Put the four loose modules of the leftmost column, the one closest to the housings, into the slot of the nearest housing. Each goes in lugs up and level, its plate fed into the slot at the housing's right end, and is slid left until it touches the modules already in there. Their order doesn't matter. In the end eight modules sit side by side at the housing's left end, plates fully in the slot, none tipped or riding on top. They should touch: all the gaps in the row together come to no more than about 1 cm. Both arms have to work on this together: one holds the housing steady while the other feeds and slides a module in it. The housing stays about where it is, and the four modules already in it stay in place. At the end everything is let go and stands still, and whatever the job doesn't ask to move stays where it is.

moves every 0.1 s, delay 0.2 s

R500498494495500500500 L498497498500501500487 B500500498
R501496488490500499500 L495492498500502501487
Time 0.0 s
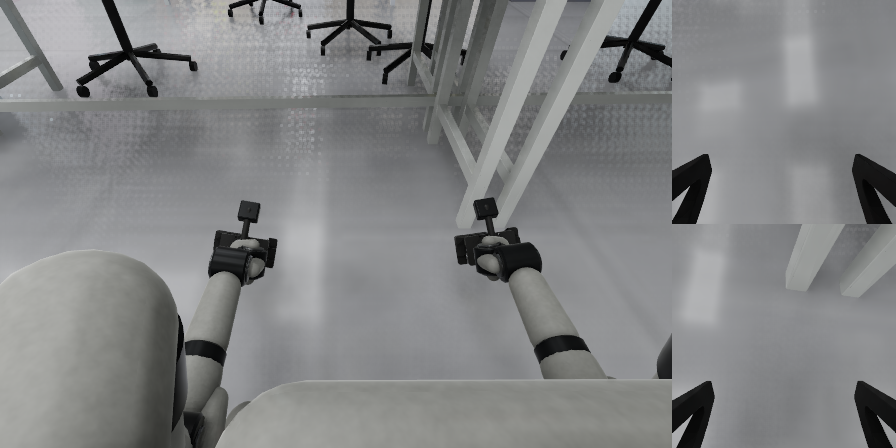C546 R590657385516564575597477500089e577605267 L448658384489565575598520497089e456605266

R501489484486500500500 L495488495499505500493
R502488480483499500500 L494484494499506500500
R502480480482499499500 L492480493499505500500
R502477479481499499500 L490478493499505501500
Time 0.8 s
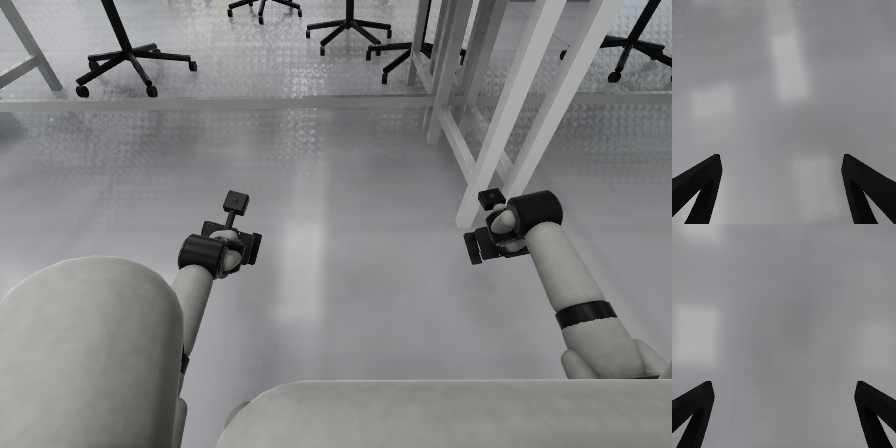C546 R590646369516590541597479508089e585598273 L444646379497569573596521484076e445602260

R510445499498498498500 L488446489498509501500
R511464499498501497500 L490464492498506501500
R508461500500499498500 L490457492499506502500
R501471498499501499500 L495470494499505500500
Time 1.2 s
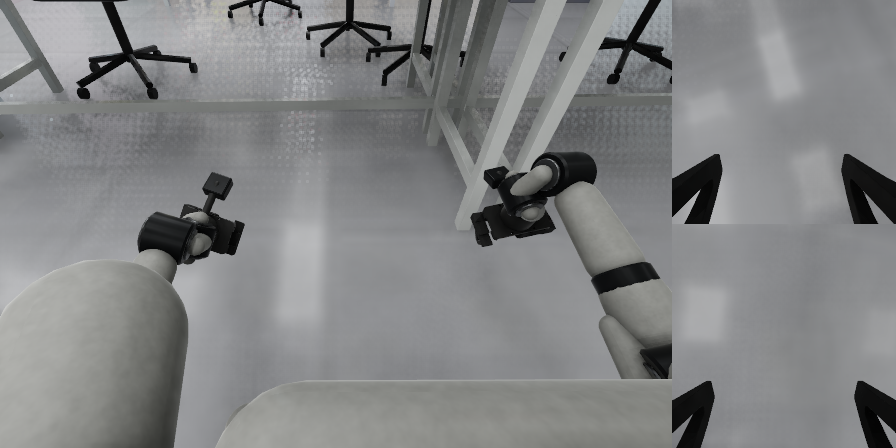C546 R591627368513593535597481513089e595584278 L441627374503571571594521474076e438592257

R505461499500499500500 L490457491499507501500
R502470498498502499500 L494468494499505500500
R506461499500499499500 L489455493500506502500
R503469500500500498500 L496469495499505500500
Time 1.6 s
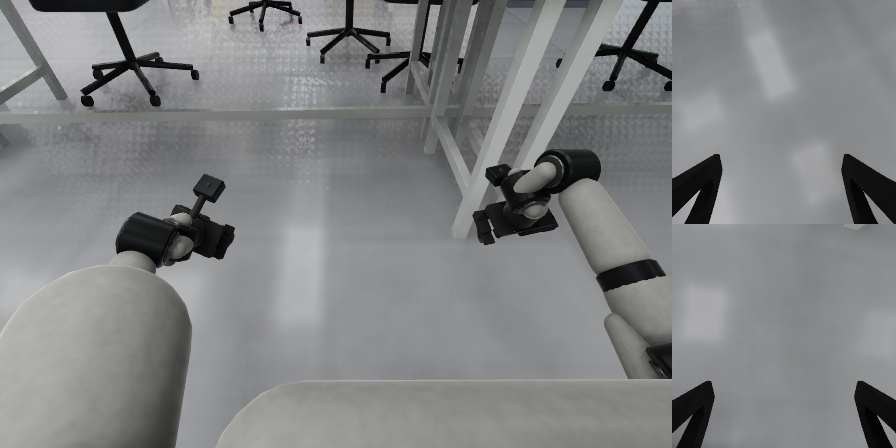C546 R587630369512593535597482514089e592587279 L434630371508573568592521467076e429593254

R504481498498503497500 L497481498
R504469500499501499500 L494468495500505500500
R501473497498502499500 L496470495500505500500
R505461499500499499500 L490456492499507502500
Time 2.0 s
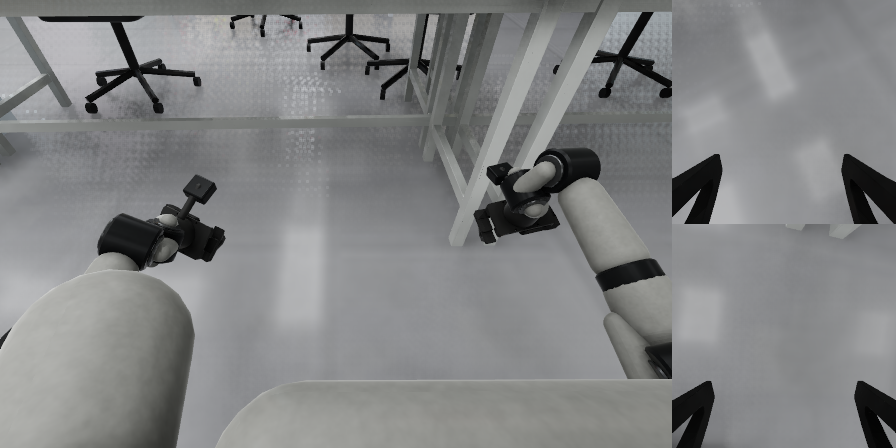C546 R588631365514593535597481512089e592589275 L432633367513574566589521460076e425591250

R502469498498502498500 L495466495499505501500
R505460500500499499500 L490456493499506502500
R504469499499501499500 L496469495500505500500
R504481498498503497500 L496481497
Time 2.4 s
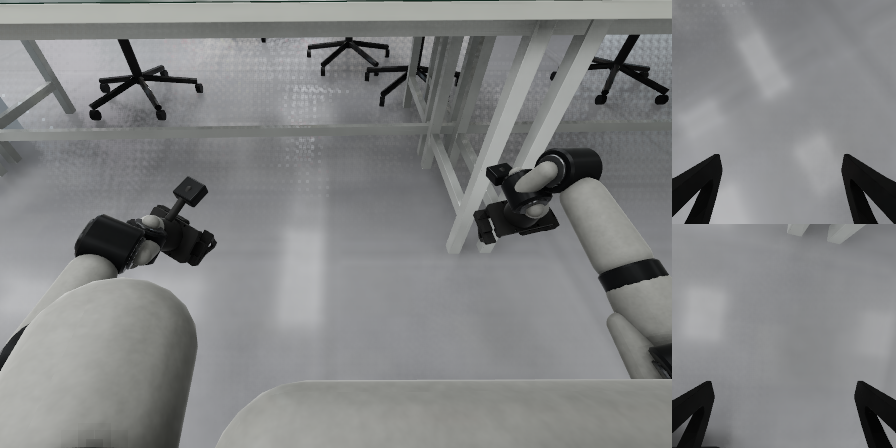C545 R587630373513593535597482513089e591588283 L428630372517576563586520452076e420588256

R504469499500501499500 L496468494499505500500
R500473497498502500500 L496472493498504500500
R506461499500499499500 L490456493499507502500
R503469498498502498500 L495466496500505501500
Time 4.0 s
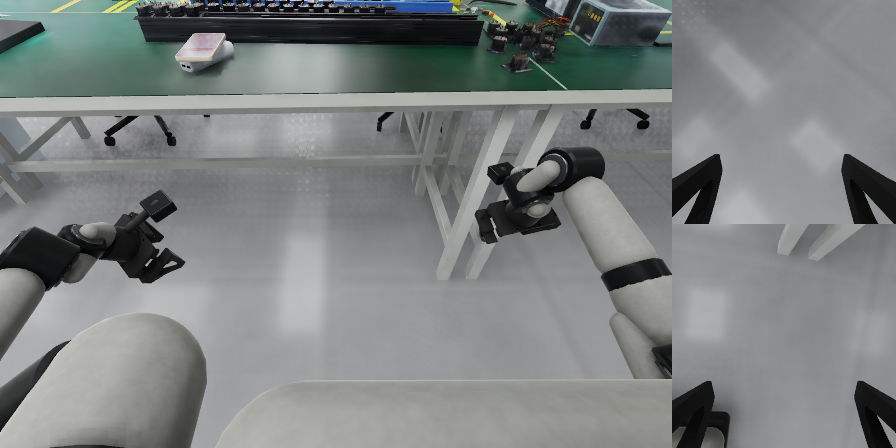C546 R592623369513592536597481514089e597581279 L423624356530580551570518431076e419571242

R505461499500499499500 L490456493499507501500
R502469498498502498500 L496469495499505501500
R505460499500499499500 L490459492499506501500
R503469499500501499500 L496471493499505500500
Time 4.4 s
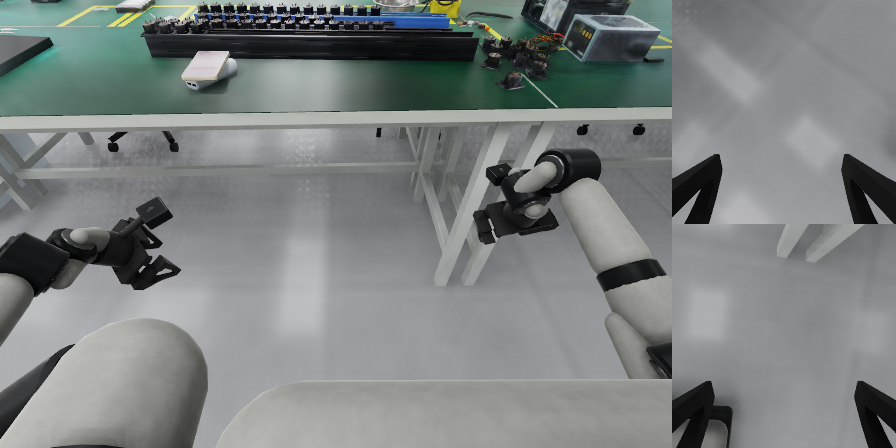C546 R588627367513593535597482513089e592585277 L416627352534582547565516425076e413574241

R503481498498503497500 L496482498
R503469500499501499500 L496470493499505501500
R501474496497502499500 L493469495500504501500
R506462498500499499500 L489456493499507502500
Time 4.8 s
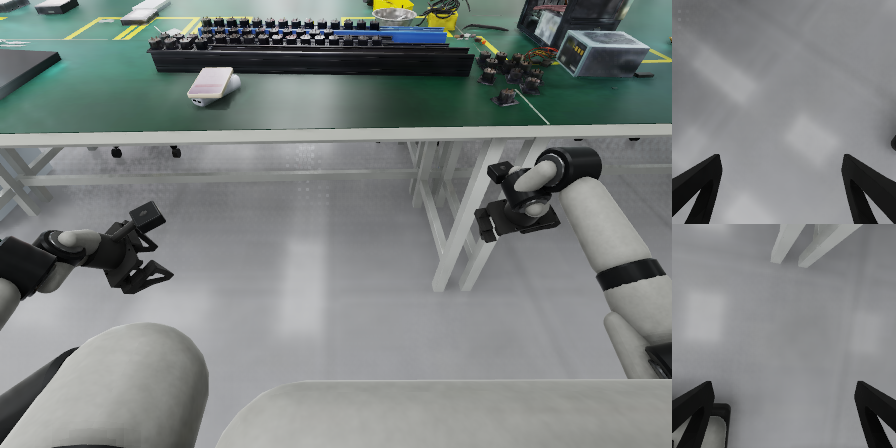C546 R591627369514592537597480513089e595586279 L417629350536582544561515422076e416573240

R503469498498502498500 L496469494499506501500
R505460500500499499500 L490459491499507501500
R504470499499501499500 L494471494499505500500
R504481498498503497500 L495482498
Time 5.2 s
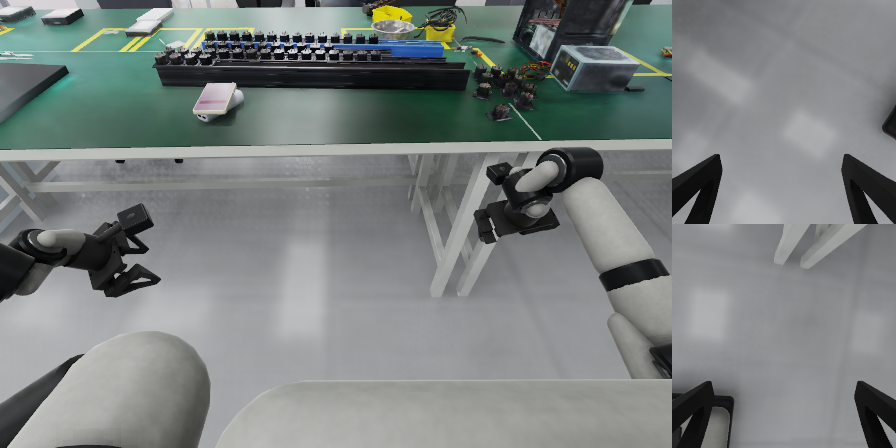C546 R593626370512593536597482514089e598584280 L416626349539584539554514417076e417570241

R503469499500501499500 L495470494499505501500
R501473497498502499500 L494468495500504501500
R505461500500499499500 L488456493499506502500
R503469498498502498500 L494469495499505501500
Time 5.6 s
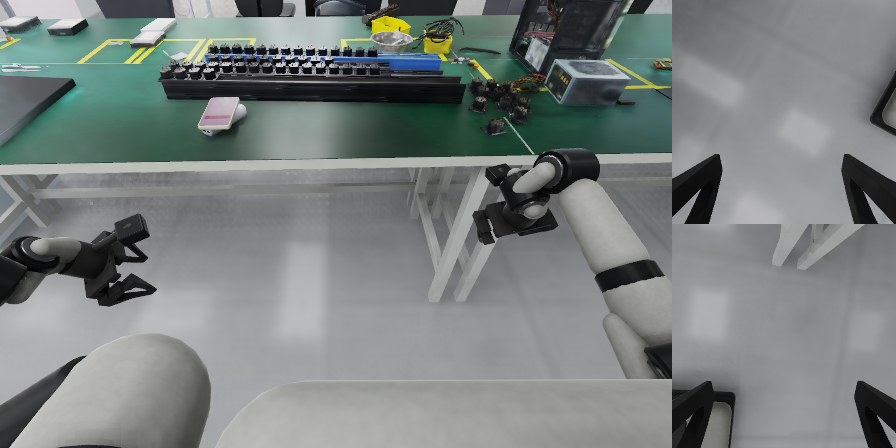C546 R590628366513593536597481513089e594586276 L412630341541584535549512414076e414571237

R506461499500499499500 L490459492499507501500
R504469499499501499500 L494471493499505501500
R503481498498503497500 L496481498
R503469500499501499500 L495469494499505501500
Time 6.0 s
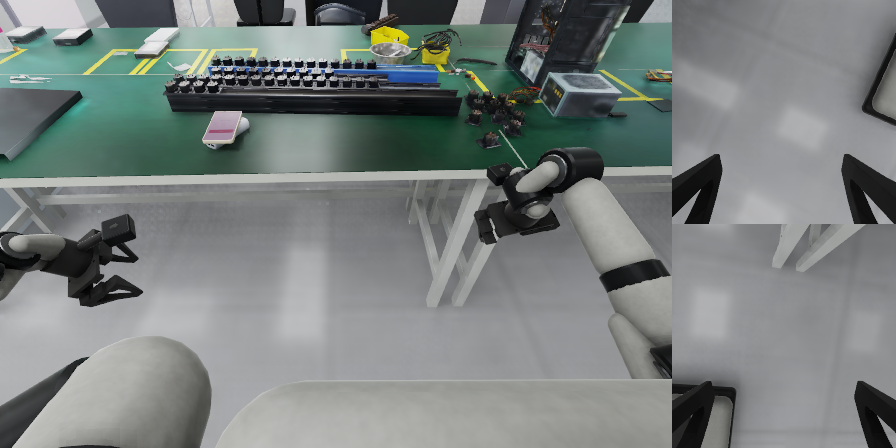C546 R587628367512593536597482513089e591586278 L405628342543585529541511409076e409570241

R501472498498502499500 L493469495499505501500
R506462499500499499500 L488457493499507501500
R503469498498502498500 L495467496500505501500
R505460500500499499500 L492458494499505501500
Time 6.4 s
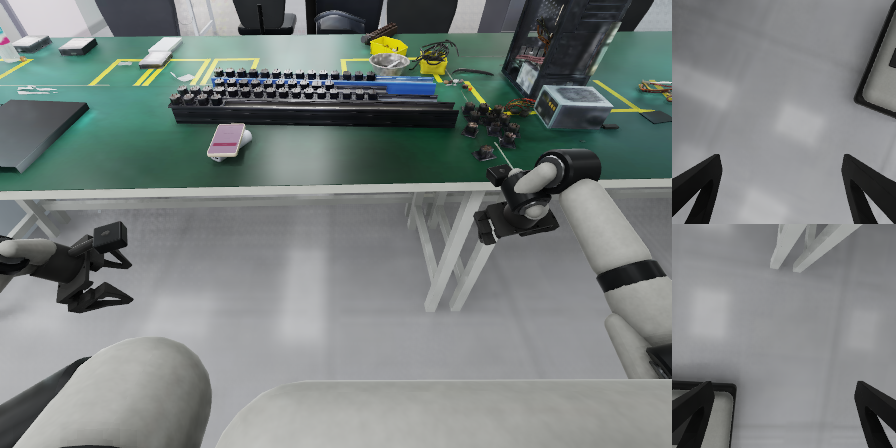C546 R588630366513593535598482512089e592587277 L404631338544586525536509407076e410570240

R504469500500501498500 L496469496499504500500
R503480498498503497500 L497483498
R502469499499500499500 L496469496500503501500
R502474497498502499500 L495467498501503501500
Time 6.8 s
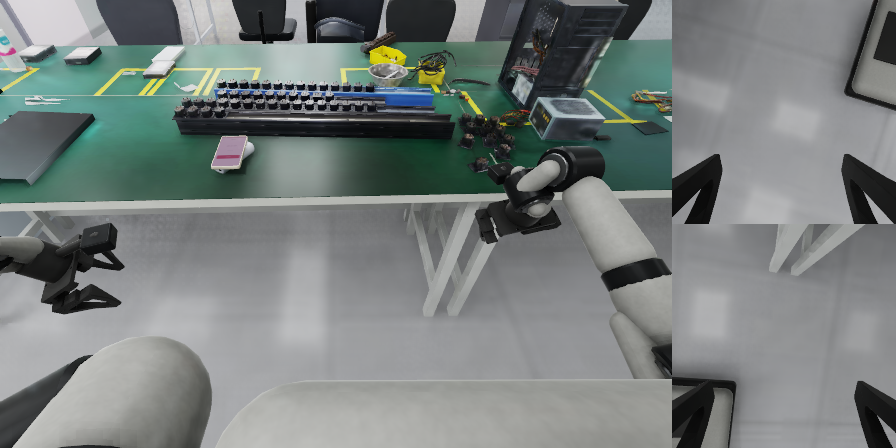C546 R591628370513592536597481513089e596585280 L404629338545587521531507405076e413568243

R507462499500499499500 L495455498500504501500
R502469498498502499500 L499469499
R505461499500499500500 L497459497500503501500
R503469500500501499500 L498470497
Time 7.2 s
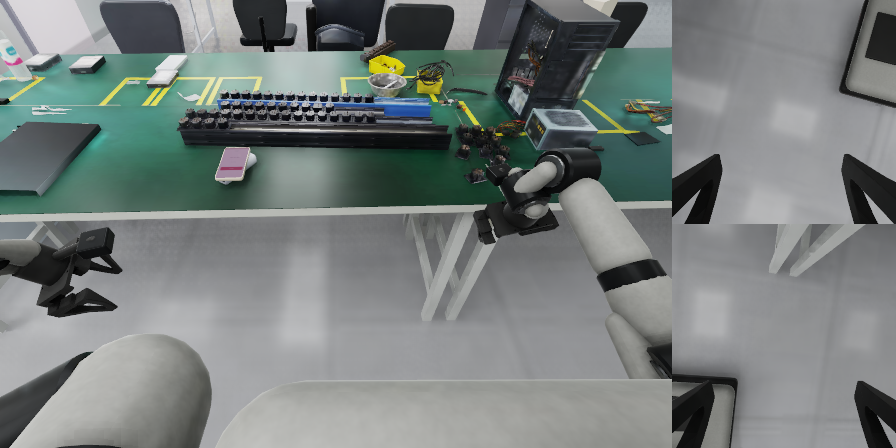C546 R584627367513593535597482513089e588585277 L396628334545587518527506404076e405566242

R504481498498504497500 L499481500e497461506
R504491496497501497500 L501493499500502499500e497471507
R504496492497497499500 L498492499
R510499489497493499500 L498495499500502500500
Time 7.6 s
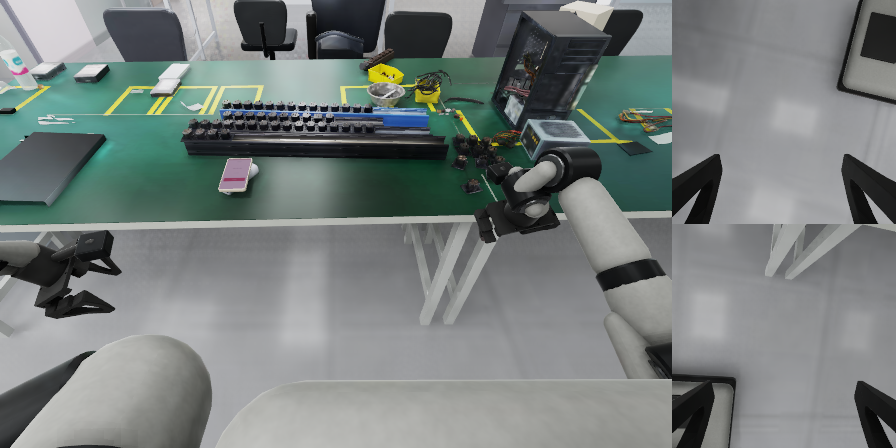C545 R586625369514592536597480513089e591583278 L397627333545588518525506403076e408562242

R512499488498491500500 L499498498500503500500
R514498487498490499500e527479487 L497498497500504500500
R516497486498490499500e528475487 L496497496499504500500
R516499486497489498500 L496497496499504501500
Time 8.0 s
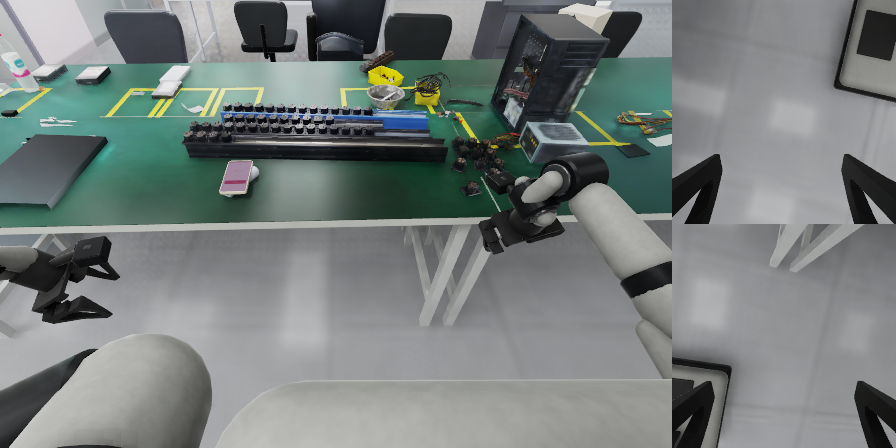C546 R591631365510594533595481523089e600582276 L398633333545588516523506403076e409565244

R515501483496489499500 L497496497500504501500
R516496486498489499500 L497498496499504500500
R517493489499489499500 L496499495499503500500e497489506
R517497486497489498500 L496497496499504500500e497488505
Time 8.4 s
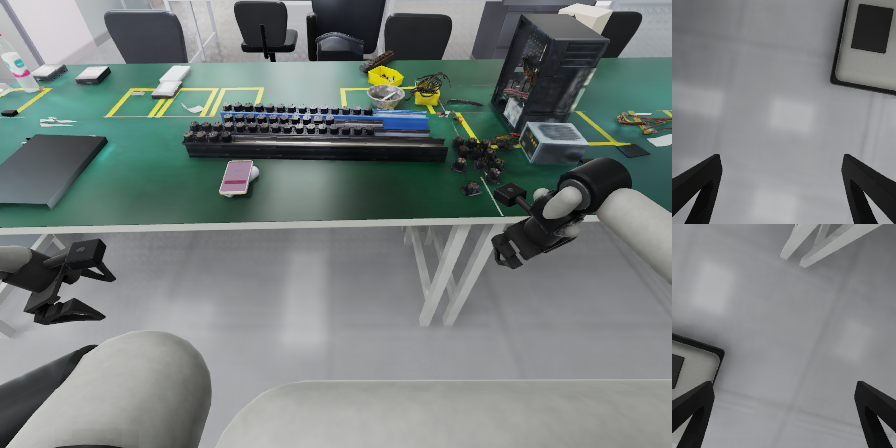C546 R594632359505595531590483539089e611571271 L396633331545588513519505402076e409564245

R517497485497489498500 L496496497500504501500
R518494487499489498500e514461490 L496498496500503500500
R518495487499489498500 L497498496499504500500
R518496486497489499500 L495499495499504500500e498488507
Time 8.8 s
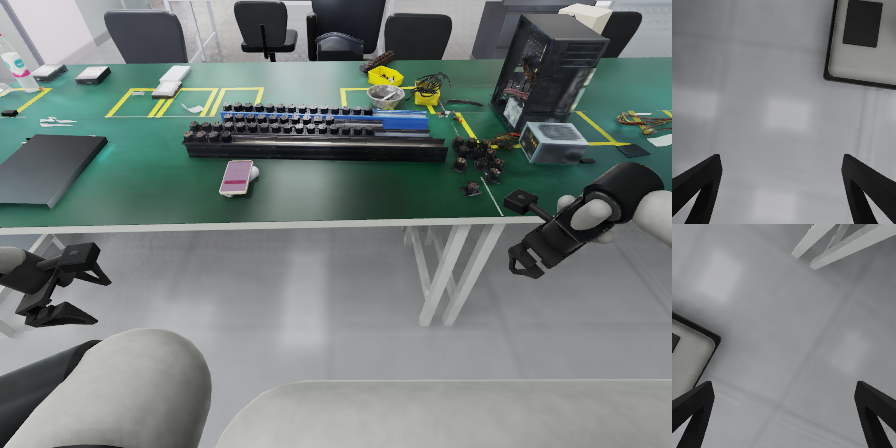C546 R598632354499596529583485554089e618559267 L395633329545589510514504401076e408561247

R517496487498489499500 L496496498500504501500
R517497486498489498500 L495494499500503501500
R516498484497488498500 L496496499500503501500
R515500482496489499500 L496498497500503500500
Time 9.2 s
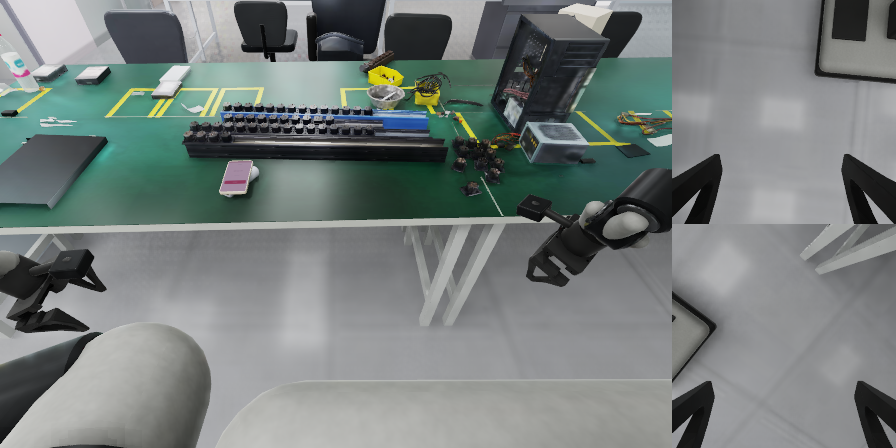C546 R602630350494596528573485566089e621546263 L393633327546589505509501400076e407559249

R516499483497489499500 L496497497500504500500
R516499484497489498500 L496497497500504500500e500492508
R517499483497489498500 L497498497500504500500e500492508
R515499483497488499500 L495496498500504501500
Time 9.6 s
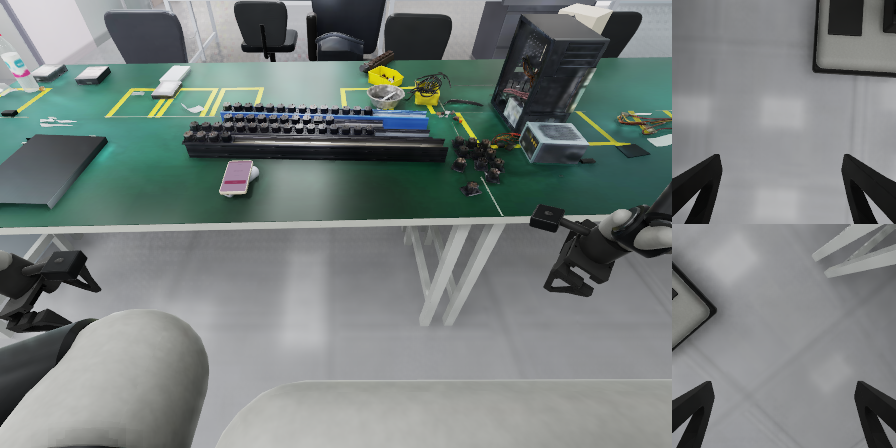C546 R606630344490597524561488578089e623537260 L391633325546589503505500400076e407557251

R517499483497488498500 L495494501501504501500
R517499483497489498500 L499498499
R519499483496490498500 L501500498
R519498483496489498500 L502500498e499492504
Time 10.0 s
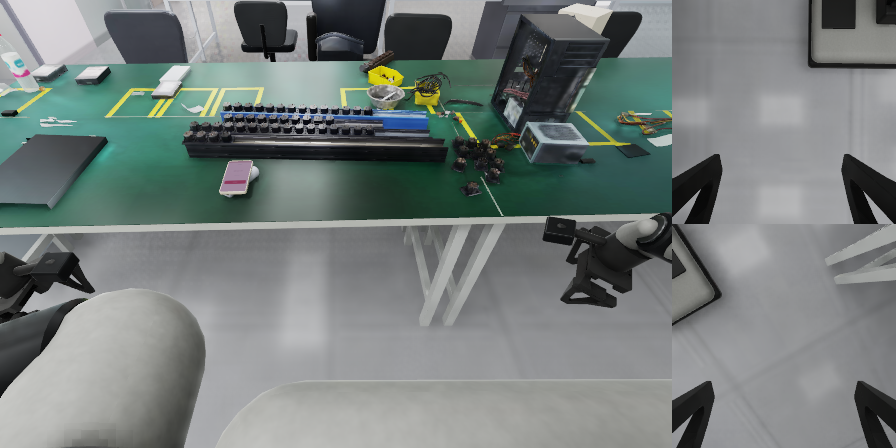C546 R609629339486597519546490588089e622529259 L389631325545590501501500400076e407556254

R518498484497489499500 Le499491505
R518499483497489499500 L499497502
R518499483497489498500 L499494506
R518498483497489498500 L500496503
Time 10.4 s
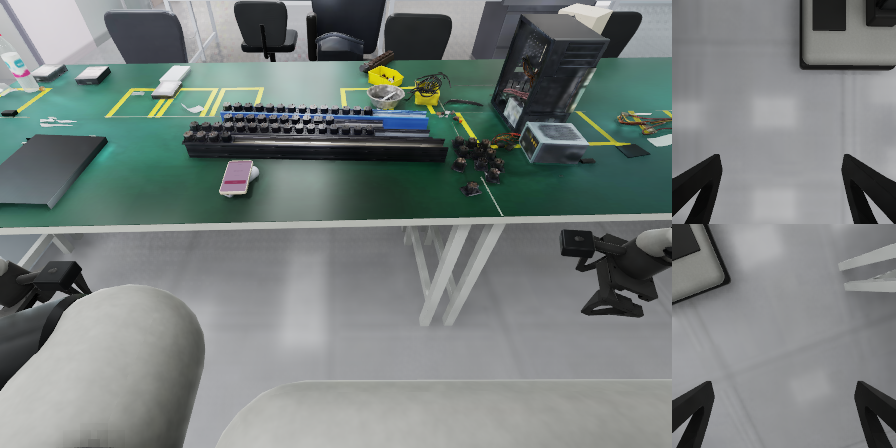C546 R613629334482597514532492595089e621523258 L389634322545589498500497400076e407555254

R517498483496489498500
R515498488497494498500 L501501498
R512498490498495499500
R512499489498493499500 Le500492505
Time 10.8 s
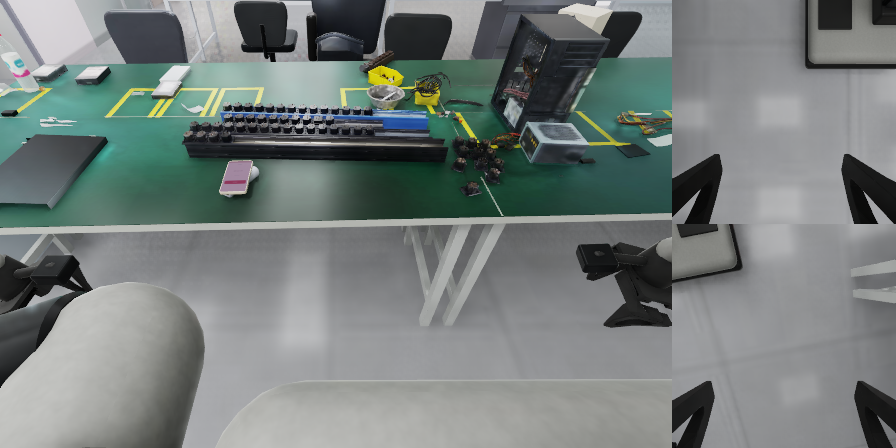C546 R616629329481598509518495598089e620520258 L389632324545589500500499400076e407555254

R514499488497493498500 Le500492505
R511499491498496498500 L498496502
R510498492498497499500 L498496503
R510498491498496499500
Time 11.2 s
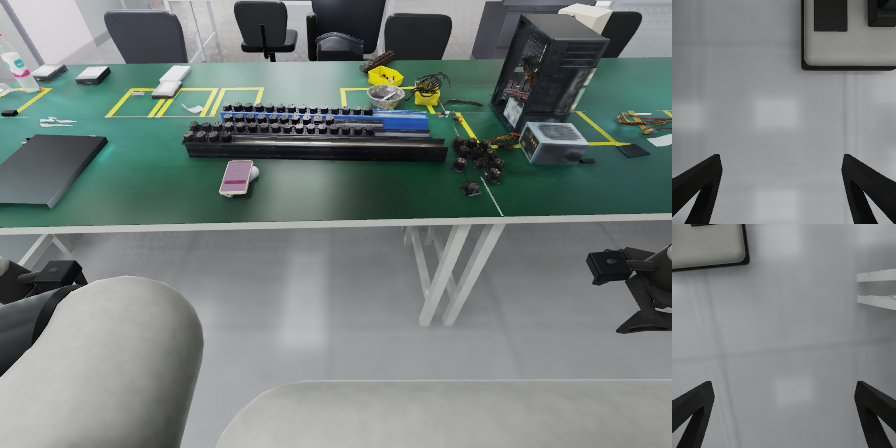C546 R619629326480598505509496600089e620519258 L390634322546589498500498400076e407554255

R512498491498495498500
R511499491498496498500
R510499491498496498500
R509499493498498498500 L501500498
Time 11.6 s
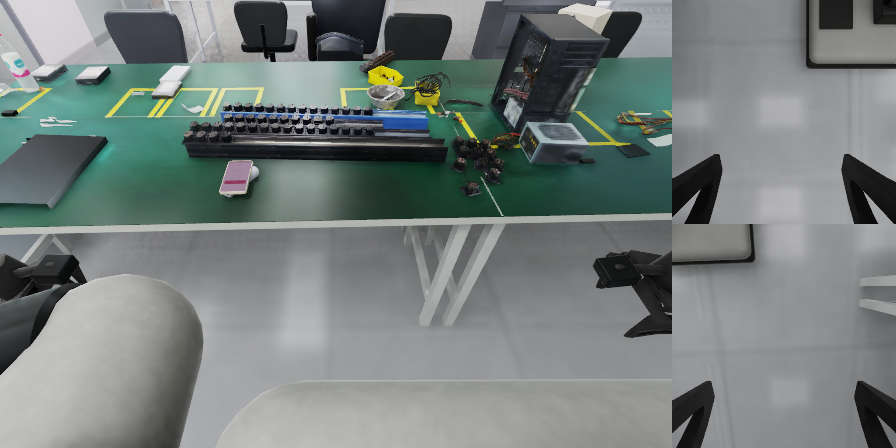C546 R620629324480598504503497600089e620518258 L389632324545589500500500400076e407553255

R507498495
R507498496
R507498497
R506499497
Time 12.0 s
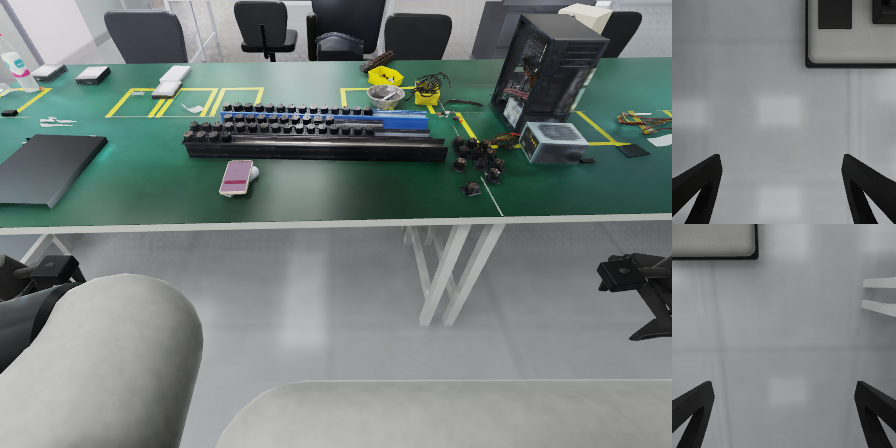C546 R621629323480598502500498600089e620518258 L389632324545589500500499400076e407553256

R506498497
R505498498
R504499499
R502499500
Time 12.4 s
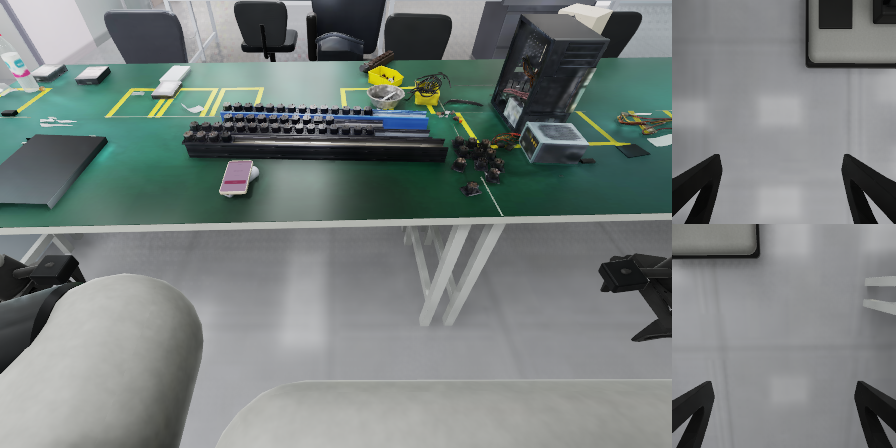C546 R622629322481598502500498600089e620518258 L389632324545589500500500400076e407553256

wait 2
B505501500
B510501500
B515502500
B518502499
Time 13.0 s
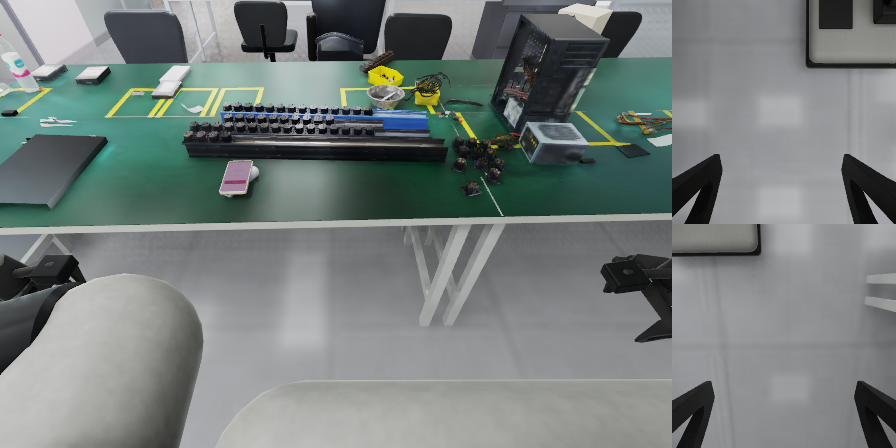C546 R622629322482598501500499600089e620518259 L389632324545589500500500400076e407553256

B519503499
B519503500
B519504500
B519504499
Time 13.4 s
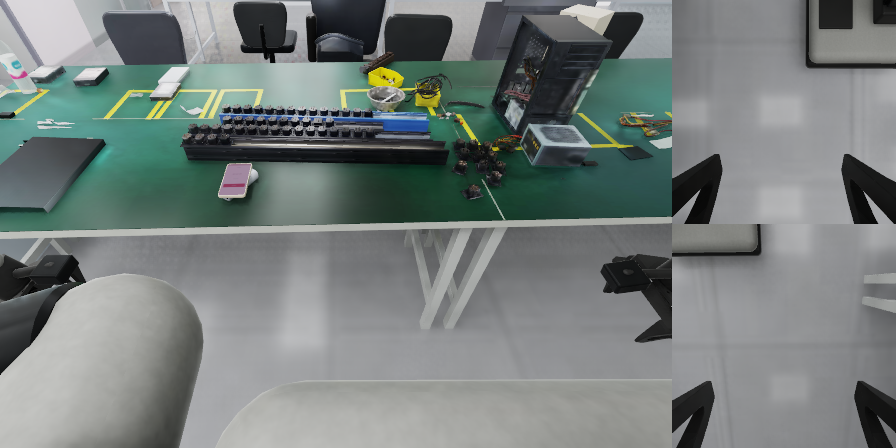C547 R624629318482598501501499600089e621518254 L390632320545589500500500400076e408553252

B520504499
B520504500
B520504500
B519504499
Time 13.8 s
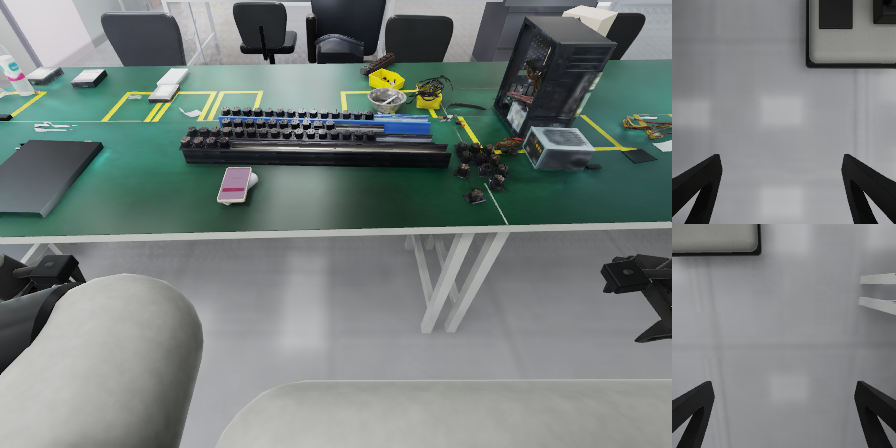C546 R621628324482598501500499600089e619516260 L387631324545589500501500400076e406551256

B519503499
B519503500
B519503500
B519504499
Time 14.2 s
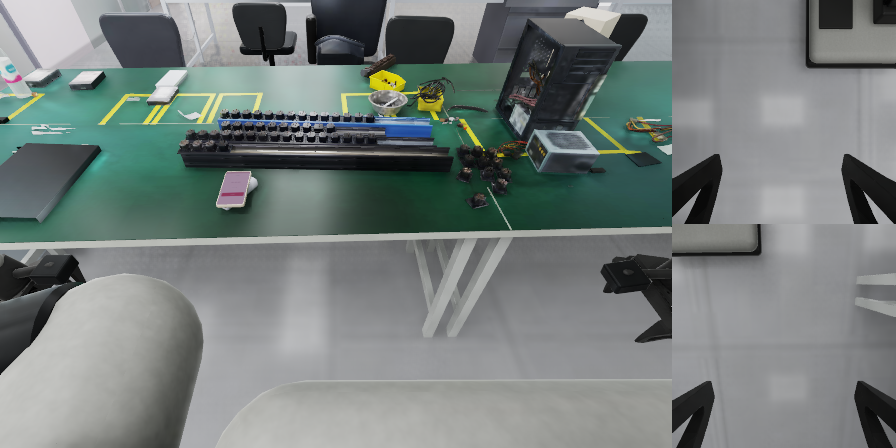C546 R623630322482598501500499600089e620519258 L389633324545589500500500400076e407554256

B519504499
B519504499
B519504500
B520504500
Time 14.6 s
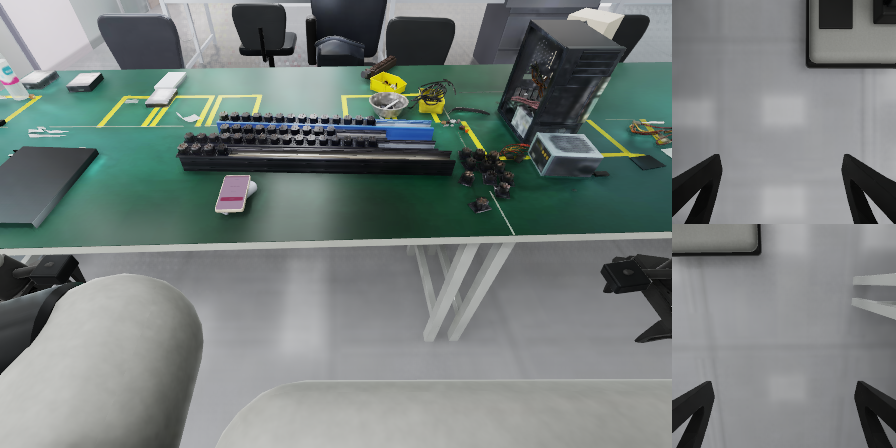C546 R626631323482598501502499600089e622519260 L392633328545589499499500400076e409554259

B520504500
B520503499
B519503499
B519503499
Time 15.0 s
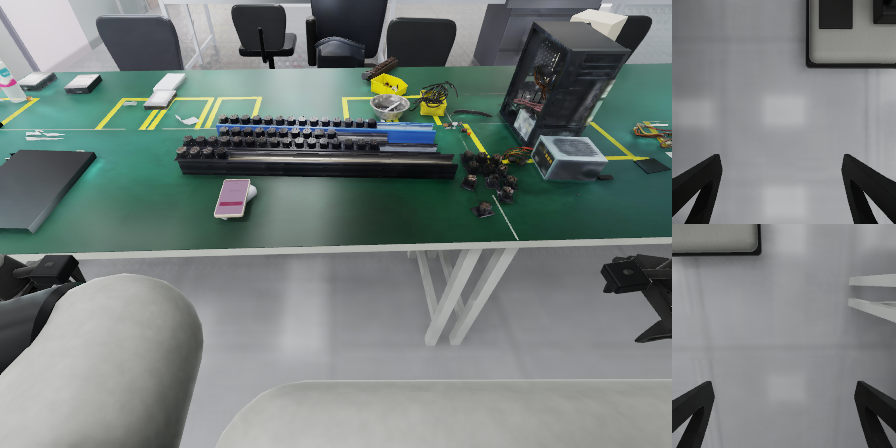C546 R621630323482598501500499600089e619519259 L388633324545589500500500400076e406554256

B519504500
B519504500
B519504499
B519504499
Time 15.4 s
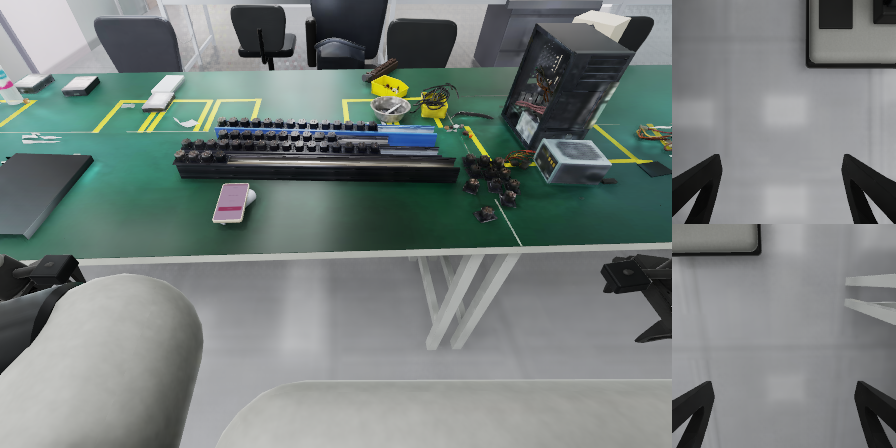C546 R622624322482598501501499600089e619513258 L388627324545589500500500400076e406548256

B519504500
B519504500
B520503499
B520503499
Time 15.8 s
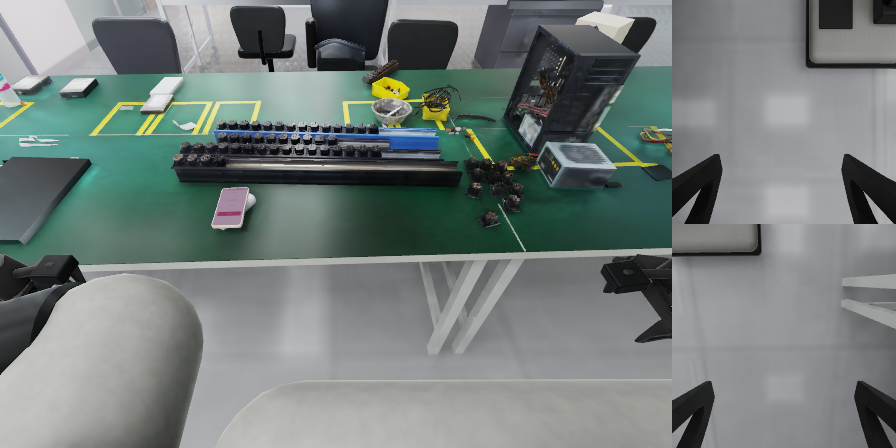C546 R623631320482598501502499600089e619519257 L389634326545589499499500400076e406554257

B520503500
B519504500
B519504499
B519504499
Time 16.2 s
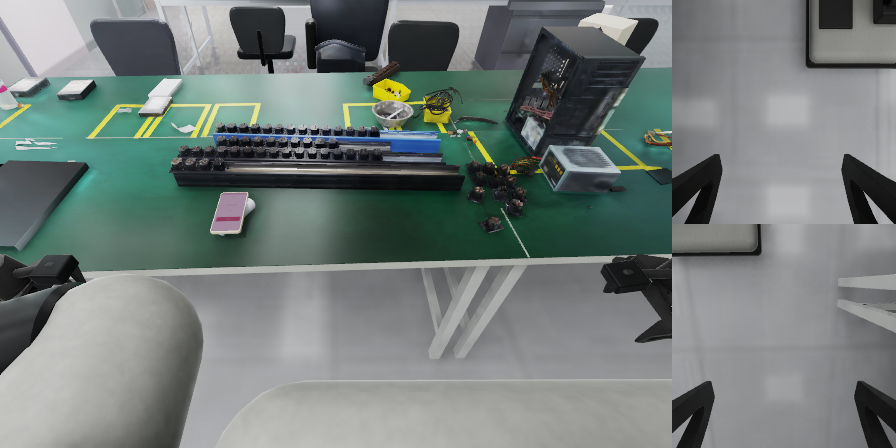C546 R622631325482598501501499600089e619519261 L388634328545589500500500400076e406554260

B519504500
B519504500
B519504499
B519504499
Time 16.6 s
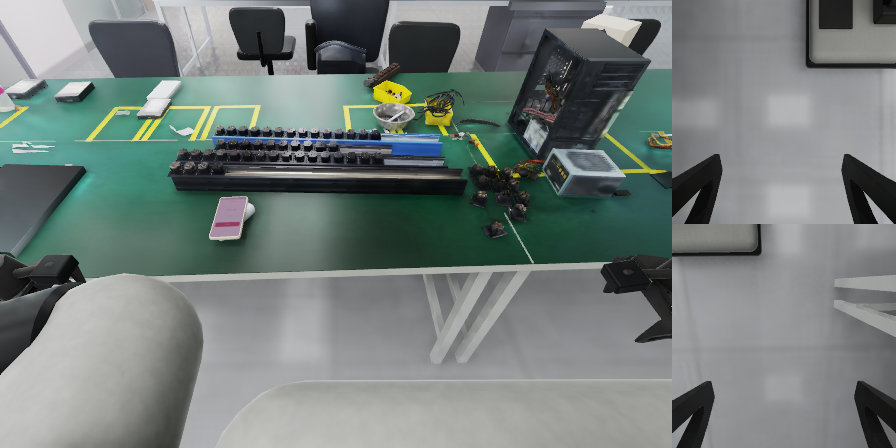C546 R622629324482598501501499600089e619518260 L388632326545589500500500400076e406553258

B519503499
B520503500
B520503500
B520504499
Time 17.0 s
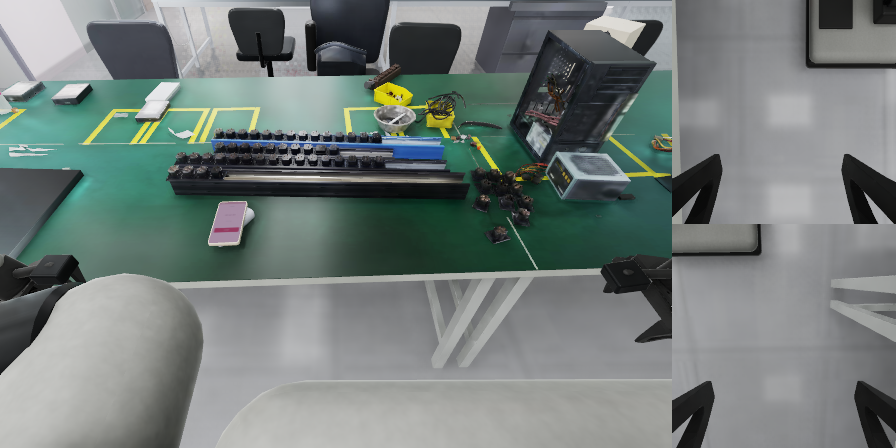C546 R619630324482598501501499600089e616519260 L385633326545589500500500400076e403554258

B519504499
B519504500
B519504500
B519504500
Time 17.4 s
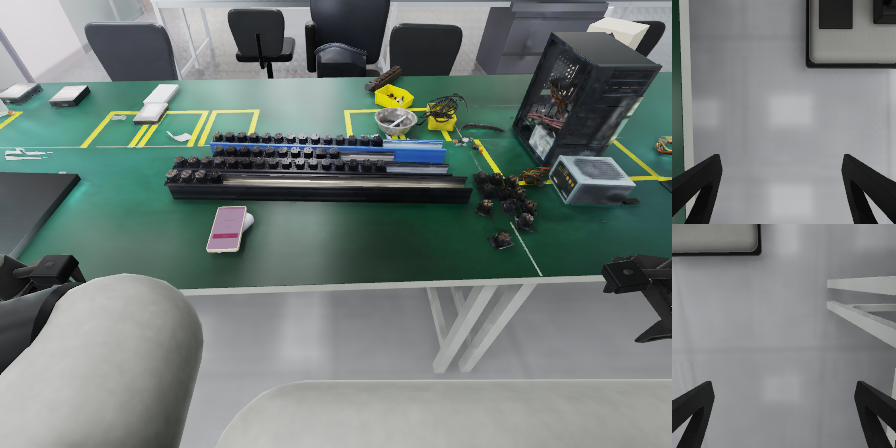C546 R623627320482598501501499600089e620515256 L389630323545589500500500400076e407551254

B519504499
B519503499
B519503500
B519503500
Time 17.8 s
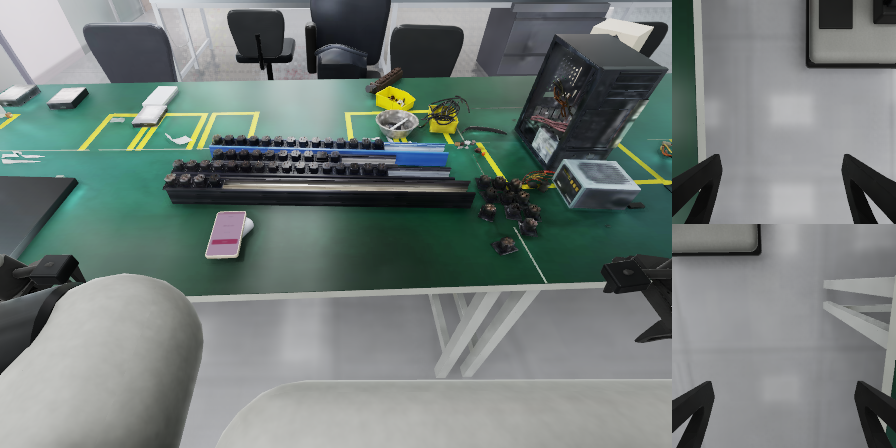C546 R625630324482598501500499600089e622519260 L391633325545589500501500400076e409554257

B519504499
B520504499
B520504500
B520504500
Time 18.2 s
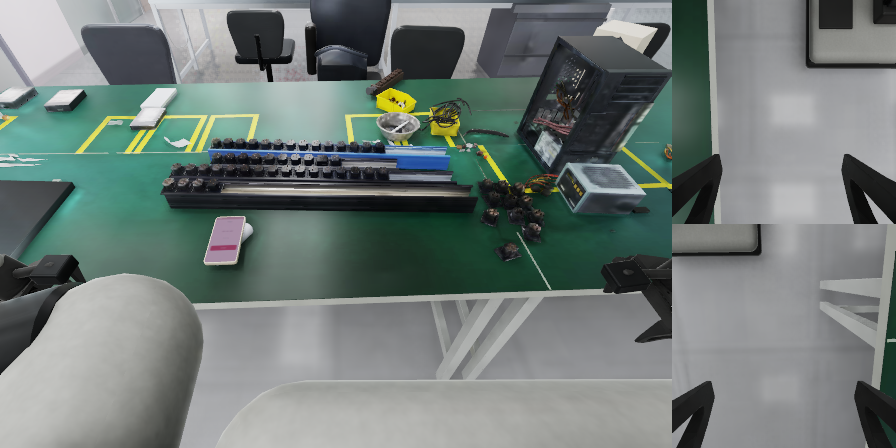C546 R622630322482598501501499600089e619519259 L389633325545589500500500400076e407554257

B519504499
B519504499
B519504500
B519503500
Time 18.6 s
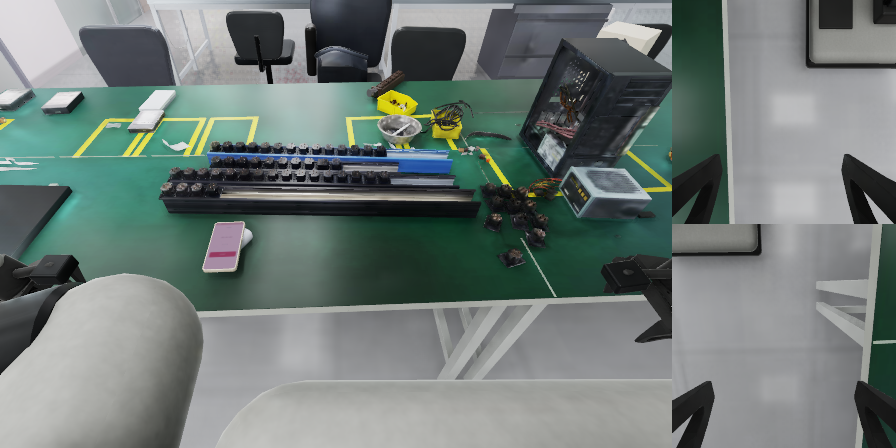C545 R621629325482598501501499600089e617517262 L387632328545589500500500400076e405553260

B519503499
B519503499
B519504499
B519504500
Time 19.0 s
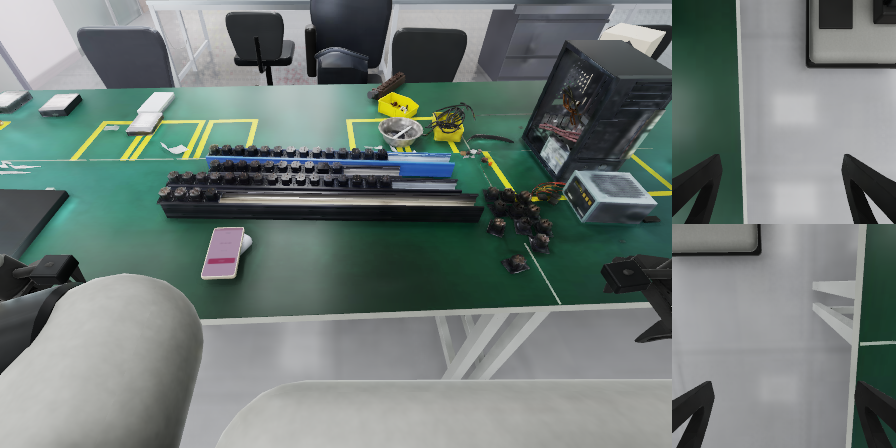C547 R626629321482598501501499600089e623518257 L393632323545589500500500400076e411553255

B519504500
B520504500
B520504500
B520504499
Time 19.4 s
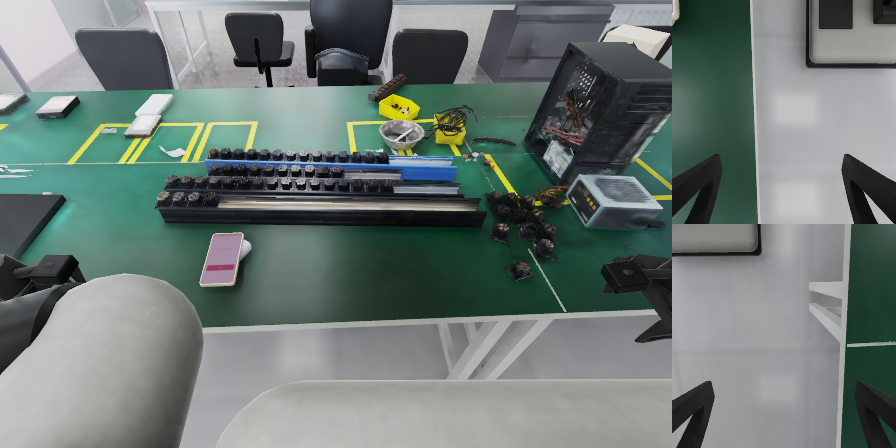C546 R624630322482598501500499600089e621518258 L390633323545589500501500400076e408553255

B519504499
B519503499
B519503500
B519503500
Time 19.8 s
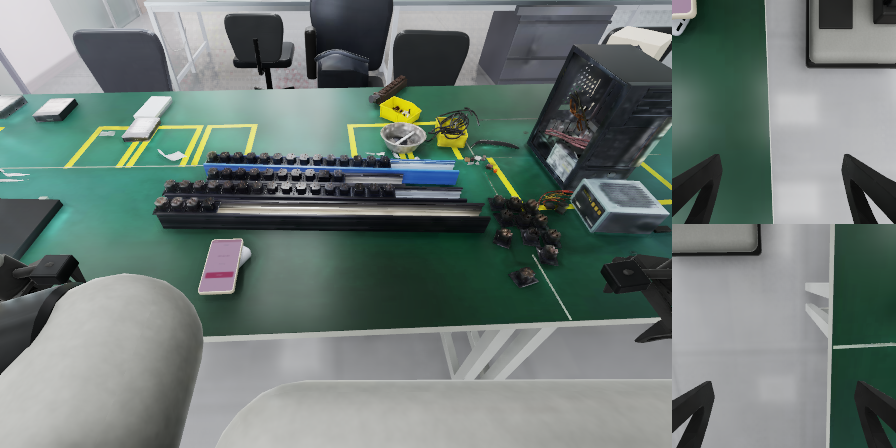C546 R621631319482598501501499600089e618520255 L387634322545589500500500400076e405555254

B519504499
B519504499
B519504500
B519504500
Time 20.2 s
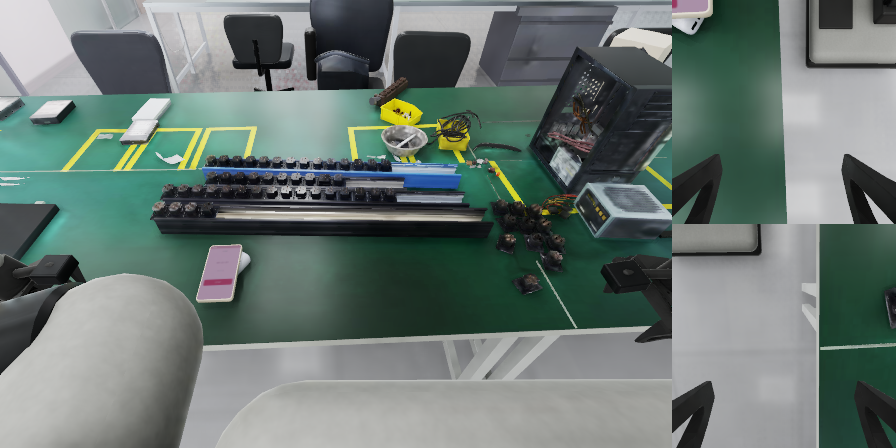C547 R622632319482598501501499600089e619521255 L388635321545589500500500400076e406556253

B520504499
B520504499
B520504500
B519503500
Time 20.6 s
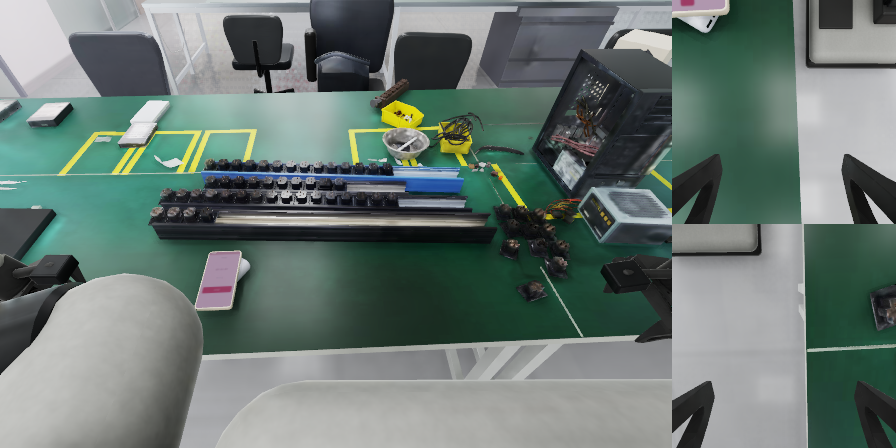C546 R621630322482598501501499600089e618518259 L388632326545589499499500400076e405553258

B519503499
B519503499
B519504499
B519504500
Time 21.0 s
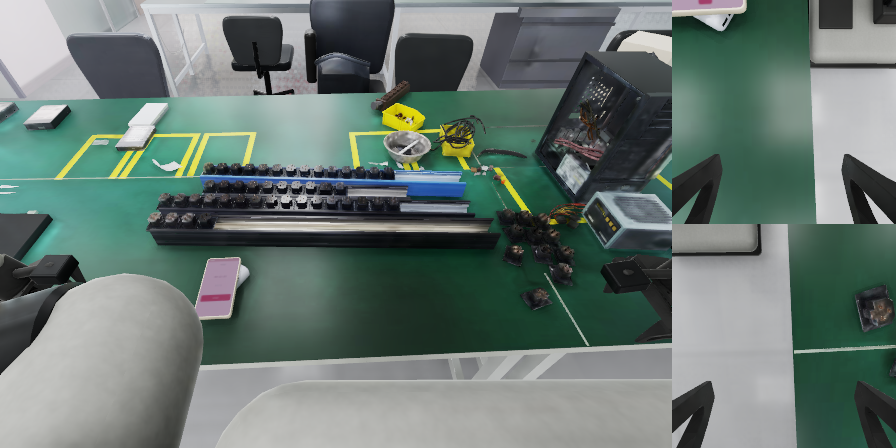C546 R625628320482598501501499600089e622516256 L391631322545589500500500400076e409551254

B519504500
B519504499
B519504500
B519504500
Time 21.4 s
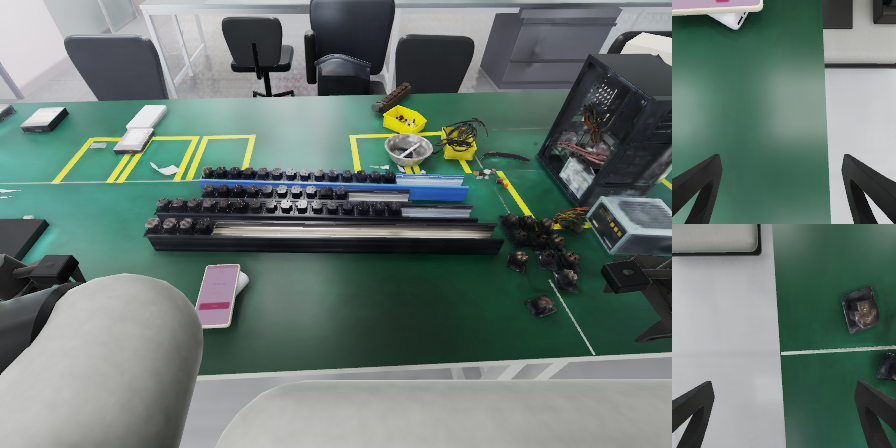C545 R625629324482598501500499600089e622518261 L391632326545589500500500400076e409553258

B520504499
B520503499
B520503500
B519503499
